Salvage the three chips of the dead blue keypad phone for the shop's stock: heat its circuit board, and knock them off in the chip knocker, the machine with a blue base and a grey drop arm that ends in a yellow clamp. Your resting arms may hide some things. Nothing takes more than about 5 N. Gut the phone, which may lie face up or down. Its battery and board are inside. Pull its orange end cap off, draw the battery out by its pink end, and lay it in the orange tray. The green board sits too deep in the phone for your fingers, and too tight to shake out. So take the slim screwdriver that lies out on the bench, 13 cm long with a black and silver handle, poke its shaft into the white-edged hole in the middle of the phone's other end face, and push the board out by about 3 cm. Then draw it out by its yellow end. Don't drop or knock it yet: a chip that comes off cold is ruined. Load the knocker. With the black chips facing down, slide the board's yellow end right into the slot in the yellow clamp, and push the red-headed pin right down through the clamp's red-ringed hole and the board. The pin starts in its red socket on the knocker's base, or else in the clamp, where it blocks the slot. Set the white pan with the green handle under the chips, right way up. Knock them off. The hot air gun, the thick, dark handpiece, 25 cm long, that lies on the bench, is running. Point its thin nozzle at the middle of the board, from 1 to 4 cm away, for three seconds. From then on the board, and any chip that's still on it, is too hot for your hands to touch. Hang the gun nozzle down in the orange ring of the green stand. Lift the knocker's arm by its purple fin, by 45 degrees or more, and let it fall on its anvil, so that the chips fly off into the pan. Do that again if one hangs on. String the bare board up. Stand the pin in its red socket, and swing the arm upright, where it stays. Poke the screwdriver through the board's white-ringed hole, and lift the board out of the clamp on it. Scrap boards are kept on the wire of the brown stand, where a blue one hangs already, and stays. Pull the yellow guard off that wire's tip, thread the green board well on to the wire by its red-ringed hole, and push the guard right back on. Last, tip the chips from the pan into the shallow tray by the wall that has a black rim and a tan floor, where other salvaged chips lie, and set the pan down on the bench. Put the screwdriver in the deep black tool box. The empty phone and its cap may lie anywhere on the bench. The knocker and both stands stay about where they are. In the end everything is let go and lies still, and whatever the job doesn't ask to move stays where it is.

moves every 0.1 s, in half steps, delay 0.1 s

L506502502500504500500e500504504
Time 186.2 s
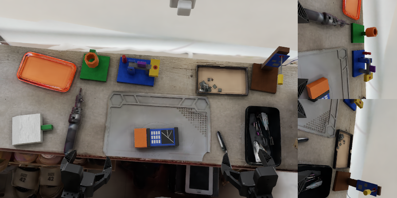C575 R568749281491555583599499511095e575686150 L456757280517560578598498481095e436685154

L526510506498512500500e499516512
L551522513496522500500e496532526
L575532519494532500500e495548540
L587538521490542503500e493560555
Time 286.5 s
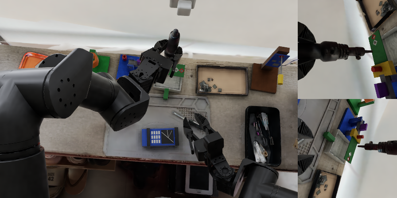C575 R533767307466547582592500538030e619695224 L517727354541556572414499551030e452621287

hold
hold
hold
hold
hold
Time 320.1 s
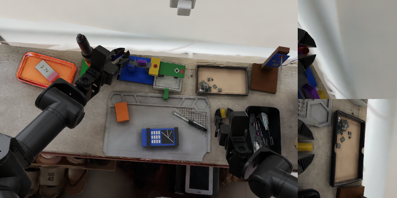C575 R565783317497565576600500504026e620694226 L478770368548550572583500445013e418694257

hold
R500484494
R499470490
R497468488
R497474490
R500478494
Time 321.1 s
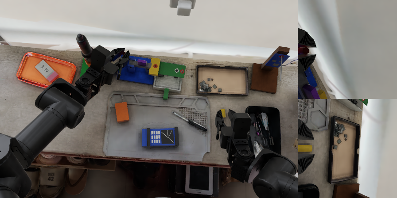C575 R564775313496565576600500505026e624690224 L478770368548550572583500445013e418694257

R502486496
R502492498
hold
hold
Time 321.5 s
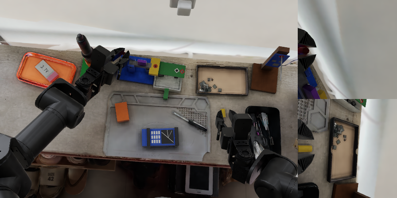C575 R564774313496565576600500505026e625688224 L478770368548550572583500445013e418694257

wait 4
R490498497502486502500 L500500500500500500514
R477498491504470502500 L500500500500500500506
R475500488506464502500 L493488490
R475500488506464504500 L491474479
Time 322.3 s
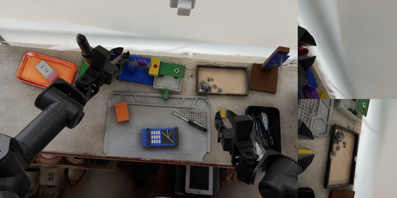C575 R561773312485564576598501518026e626686224 L477770367548551572583500445019e416694256

R481502489504468502500 L484456467
R486500493504472500500 L482444461
R488500495504478500500 L486448467
R490502493504480500500 L505456460498492500500
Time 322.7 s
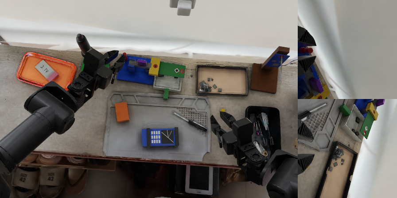C575 R556773310467561572592502539026e629683224 L474762361548551572583500445019e407689251

R486500493504476502500 L521460449496486500500
R486500495504476502500 L534458440496488498500
R488500495504476502500 L528458442496486500500
R486500493504476502500 L529456444496484500500
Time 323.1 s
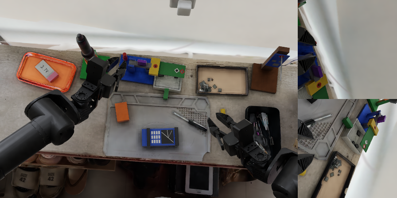C575 R553772308455558567584503554026e629682224 L476754351539553575589500454019e400686247

R490502495504478502500 L531458448496486498500
R486502493504476502500 L531452454496482500506
R484502493504474502500 L532446460496478500506
R484500495504478502500 L536446468496482498505
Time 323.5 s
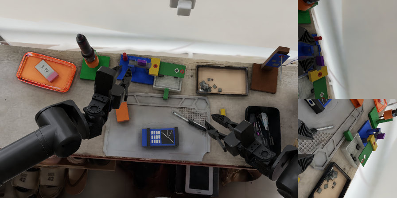C575 R549773306442556560573502568026e629681225 L480746341527556578594500467021e398685245

R486500495504478500500 L536446474494482498510
R483500491504474502500 L533442480496478500508
R486498495504478502500 L535438484498482498506
R494502498502488500500 L523464491498490498500
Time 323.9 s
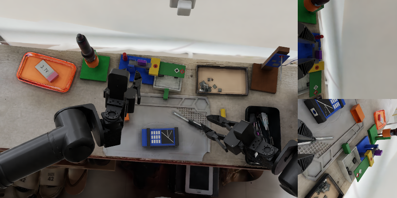C575 R546772305432554551560501580026e629682227 L486736336515559579598500482030e402688247

R492500497502490500500 L516470495500492500509
R490500495502488502500 L516470493498490500509
R492500497502488502500 L522468493498490498507
R494502498502490500500 L516472497500492500500
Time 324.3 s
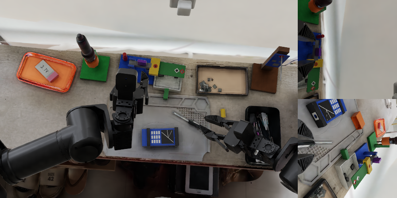C575 R544772304428552546554501584026e628682228 L489730333509561579599500489037e406690250

R494502498502492500500 L512478497500494500500
R494500498500494500500 L510480497500494498500
R496502498500494500500 L510482497500494498500
R496500498502494500500 L510482497498496500500
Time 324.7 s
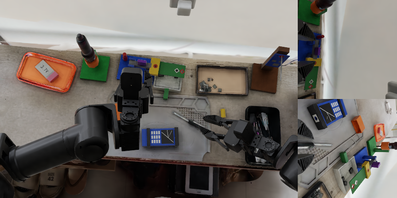C575 R544772304426552542550500587026e628683229 L490727332505561579600500494039e409691252

R496502496502494500500 L510482497498496500500
R496502496 L508484501
L506492502
L502494502
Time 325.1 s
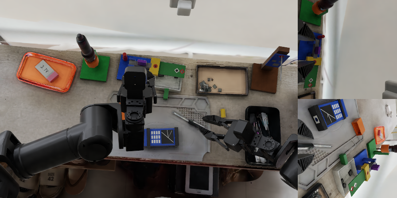C575 R543772304425552541548500588026e627683229 L492725332503562578600500496039e411692253

L502496502
L502496502
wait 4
R488524507
R479548511
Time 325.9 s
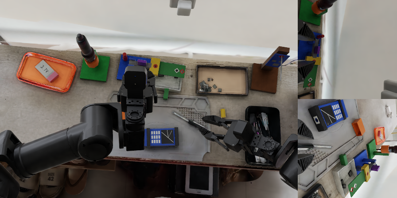C575 R543773304425552540547500588026e626684230 L492724332503562578600500496039e411692253

R484552505
R500548500
R506528500
R502510498
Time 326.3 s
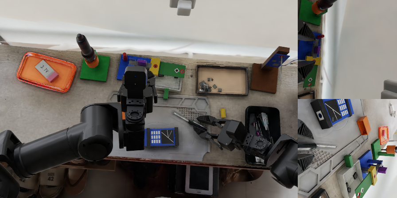C575 R540781305424552540547500588026e621690232 L492724332503562578600500496039e411692253

hold
hold
R502502498500500500473
R502502498500500500473
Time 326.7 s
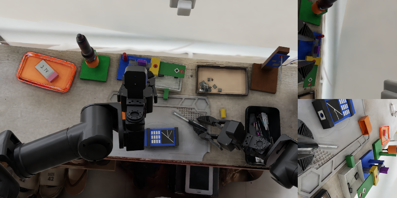C575 R540782305424552540547500588023e620691232 L492724332503562578600500496039e411692253

R502502498500500500481
R502500500500500500487
R502500500500500500487
R502500500500500500487
R500462500
R500424502
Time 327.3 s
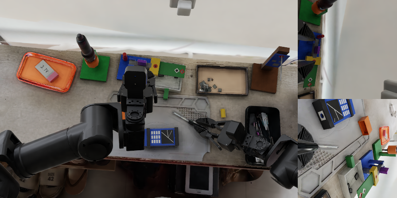C575 R540781304425552540547500588013e621690232 L492724332503562578600500496039e411692253

R480430531500506502490
R461460557502512502490
R469482542502508502490
R471490544500508502490
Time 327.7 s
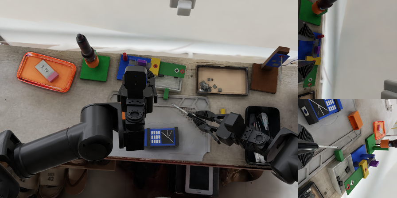C575 R537772310427552544551500586013e624686233 L492724332503562578600500496039e411692253

R473500554500512502490
R465496556502512502490
R484498535500508500490
R486496529500506500490
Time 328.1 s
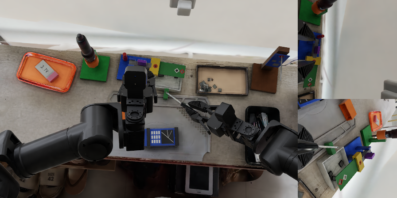C575 R532772318430552548557500582013e619689236 L492724332503562578600500496039e411692253

R488498531502506500490
R482496531502506502490
R488498527
R491498523500504500490
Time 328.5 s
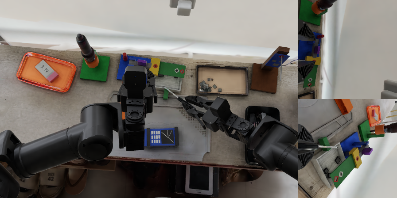C575 R530773323431552551560500580013e617691239 L492724332503562578600500496039e411692253

R493498520500506500490
R491496519
R489496517
R491496519500504500490
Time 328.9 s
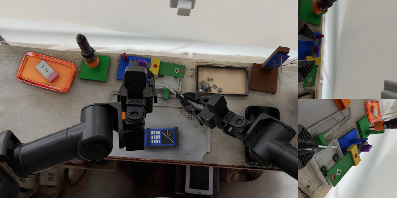C575 R528773326433552553562500579013e615692240 L492724332503562578600500496039e411692253

R495496514e492508499
R497496508e496508496
R498496502
R496496500
